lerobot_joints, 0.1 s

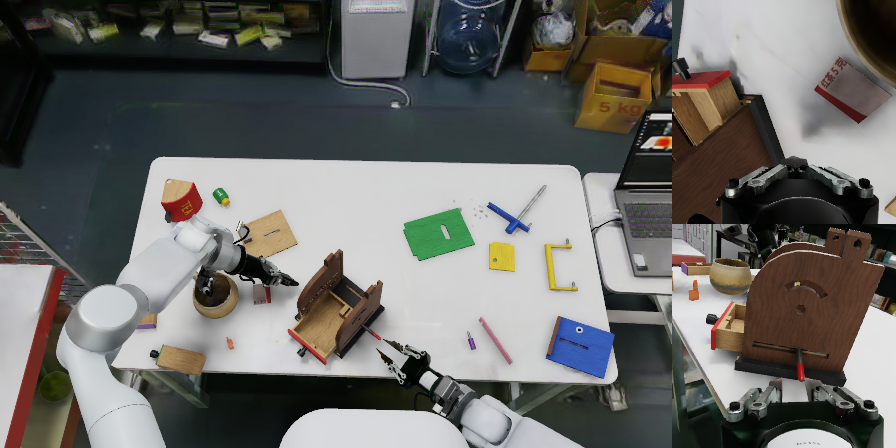R joints -49 31 -34 103 27 7 5, 404 -85 46, 62 66 -42, 78 -60 20, 25. L joints -16 -58 95 -48 90 -17 -54, 556 124 38, -2 -70 -71, 72 48 -49, 0. Camera 48 -13 1338, 46 3 -89, 3 -100 -2
{"right_j1.pos": -48.5, "right_j2.pos": 30.7, "right_j3.pos": -34.3, "right_j4.pos": 102.8, "right_j5.pos": 27.4, "right_j6.pos": 7.2, "right_j7.pos": 5.1, "right_grip.pos": 28, "left_j1.pos": -15.7, "left_j2.pos": -57.6, "left_j3.pos": 94.5, "left_j4.pos": -48.4, "left_j5.pos": 90.4, "left_j6.pos": -17.4, "left_j7.pos": -54.3, "left_grip.pos": 0}

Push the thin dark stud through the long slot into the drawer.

{"right_j1.pos": -46.2, "right_j2.pos": 29.7, "right_j3.pos": -32.5, "right_j4.pos": 104.2, "right_j5.pos": 37.1, "right_j6.pos": 1.1, "right_j7.pos": -0.3, "right_grip.pos": 29, "left_j1.pos": -15.7, "left_j2.pos": -57.6, "left_j3.pos": 94.5, "left_j4.pos": -48.4, "left_j5.pos": 90.4, "left_j6.pos": -17.4, "left_j7.pos": -54.3, "left_grip.pos": 0}
